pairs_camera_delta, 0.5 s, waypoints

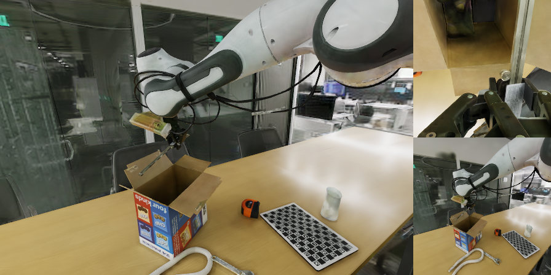R -122 28 761, 9 75 65, -84 -30 46, 35. Camera 608, -3 -95 -30

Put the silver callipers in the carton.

position x=-5 y=+59 z=+16 rotation rx=+6.9 ry=+0.9 rz=-5.4 grip=-35
